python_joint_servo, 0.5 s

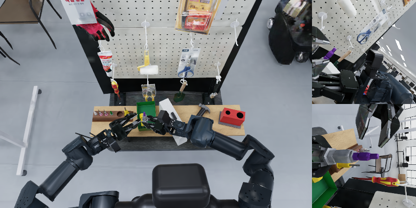R joints -43 -32 65 -111 -53 30 -1, 438 118 275, 38 85 -37, 91 -41 -1, 20. L joints 8 69 -19 -118 8 -25 -5, 415 158 367, 57 -82 1, -55 -39 -74, 29. Camera 15 48 1322, 44 1 -90, -1 -100 -2
right.servo_j([-0.747, -0.562, 1.137, -1.940, -0.925, 0.524, -0.011])
right.gripper.move(0.020)
left.servo_j([0.136, 1.208, -0.339, -2.055, 0.148, -0.428, -0.080])
left.gripper.move(0.029)

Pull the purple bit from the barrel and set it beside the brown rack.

right.gripper.move(0.000)
left.servo_j([0.149, 1.229, -0.374, -2.160, 0.978, -0.204, -0.275])
left.gripper.move(0.028)
